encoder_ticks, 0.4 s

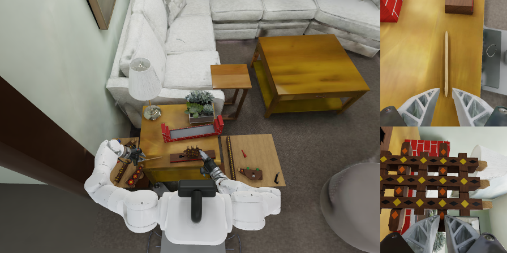R joints -71 -52 6 -73 -39 18 -53, 427 -57 128, 84 54 2, -3 0 100, 12. L joints 53 -32 -29 -52 -19 -14 -62, 410 349 54, 12 -50 -86, -98 -22 -1, 17. Camera -98 8 1389, 50 1 -87, 0 -100 -1
1243,1452,2113,1223,1610,2254,1443,12,2646,1688,1722,1458,1837,1893,1339,17

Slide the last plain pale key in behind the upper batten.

1243,1452,2113,1223,1610,2254,1443,0,2635,1674,1730,1483,1853,1882,1331,18
